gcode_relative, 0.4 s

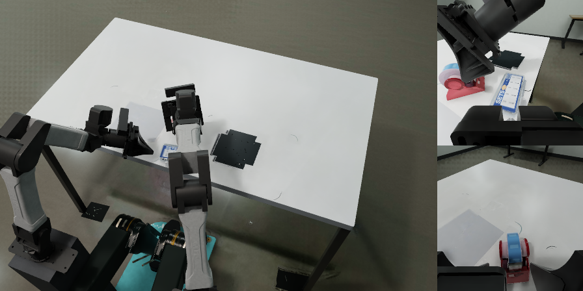R 541 37 75, 68 50 -54, 58 -81 -1, 74. L 404 98 40, 39 -85 -35, -91 -42 1, 1. Camera -210 -371 1049, 57 21 -80, 34 -94 0

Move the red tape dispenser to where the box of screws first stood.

T1 G91 G1 X-0.1 Y0.2 Z-1.0 A0.1 B0.0 C0.3 S73.9
T2 G91 G1 X0.0 Y0.0 Z0.0 A0.0 B0.0 C0.0 S2.0
